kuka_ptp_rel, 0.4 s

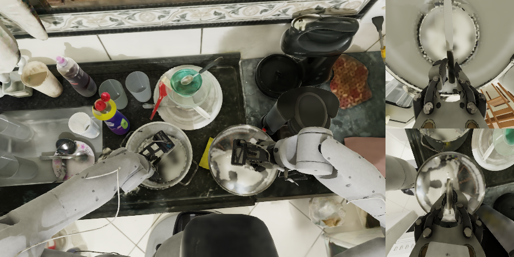R joints 38 -33 -9 -114 25 -26 71, 344 -105 216, 4 49 -87, 100 -9 0, 13. L joints 101 55 -107 -132 -38 1 -36, 315 197 95, 16 -14 -98, -70 -71 -1, 14. Camera 221 54 1073, 23 1 -97, 5 -100 0

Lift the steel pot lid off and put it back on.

R: PTP_REL {A1 1.53, A2 -0.13, A3 -1.82, A4 0.10, A5 0.17, A6 -0.46, A7 -0.77}
R: GRIP(0.0)
L: PTP_REL {A1 7.28, A2 -0.33, A3 -0.62, A4 0.26, A5 3.59, A6 3.64, A7 4.12}
L: GRIP(0.0)
